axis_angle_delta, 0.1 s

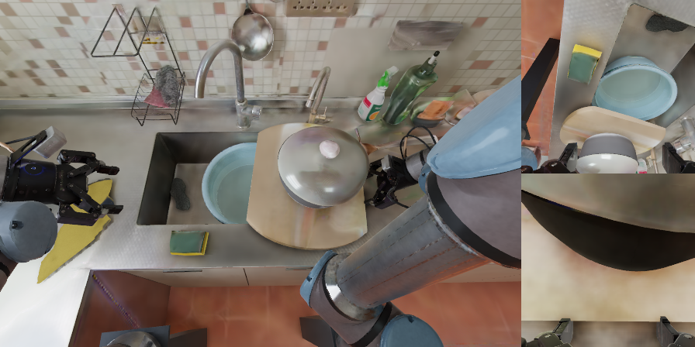R 398 -390 8, 9 46 -88, 98 -20 0, 86. L 340 245 261, 17 -68 -71, 97 24 0, 88. Camera 86 -21 748, 48 -6 -88, -9 -100 1

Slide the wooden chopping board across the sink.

right position: 0.8 1.9 0.0; rotation: 0.93 -0.36 -0.10 0.3; gripper: 8.5
left position: 0.0 0.0 0.0
